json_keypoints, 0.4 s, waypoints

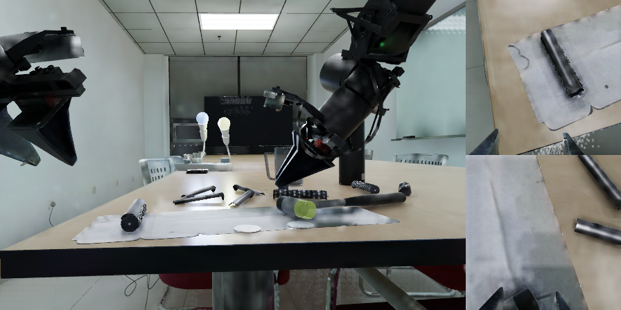R 403 -82 58, 13 67 -73, 99 -9 10, 32. L 252 182 93, 69 -16 -70, -22 -97 1, 42. Camera -46 -13 97, 100 2 -2, 2 -100 -1
{"right": {"points": [386.4, -161.7, 145.6, 376.6, -79.3, 55.1, 428.6, -83.9, 60.4]}, "left": {"points": [168.7, 201.0, 177.1, 244.7, 151.6, 92.7, 258.4, 211.7, 92.4]}}

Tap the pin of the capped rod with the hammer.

{"right": {"points": [413.6, -208.5, 142.4, 379.4, -130.7, 53.8, 429.5, -117.9, 61.1]}, "left": {"points": [169.3, 202.0, 176.1, 244.9, 153.5, 90.7, 258.3, 213.9, 90.7]}}
